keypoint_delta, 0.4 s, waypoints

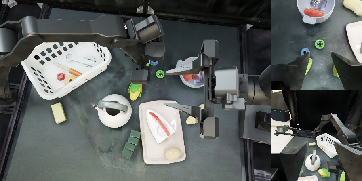R 77 369 107, -97 22 9, 6 -12 99, 60. L 69 635 269, 50 87 -7, -14 0 -99, 50. Camera 712, 2 96 27, 100 -2 0

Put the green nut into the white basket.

R500500500500500504500501495 L535538491502499495501500505
